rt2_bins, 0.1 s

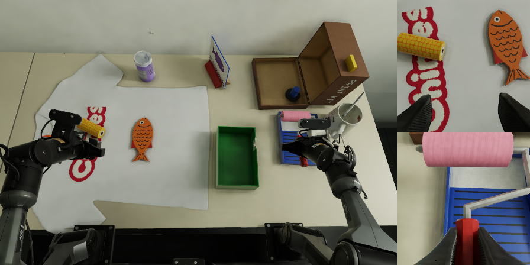R 288 -359 116, 56 -5 -83, -5 -100 3, 20. L 262 295 189, 46 -11 -88, -22 -98 0, 63. Camera 2 -1 874, 39 -3 -92, -2 -100 3

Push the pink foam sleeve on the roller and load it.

0 129 124 124 125 129 128 243 128 128 128 128 128 128 91
